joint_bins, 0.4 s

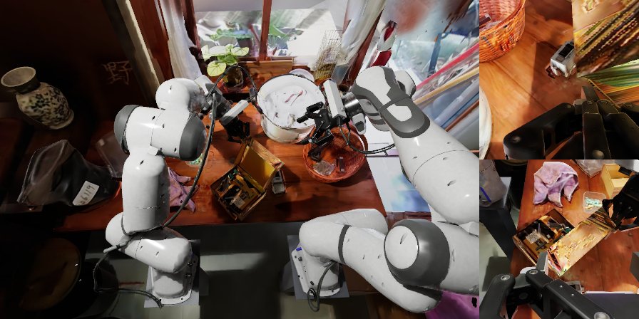R joints 9 -37 -24 -148 35 101 69, 342 -204 372, 0 75 -66, 100 0 0, 88. L joints -26 27 10 -110 -50 100 -30, 443 -39 151, -53 -58 -62, -67 73 -11, 0. Camera -181 28 1105, 50 -2 -87, -5 -100 0

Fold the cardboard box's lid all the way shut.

128 128 128 128 128 128 128 255 129 108 134 106 141 123 123 0
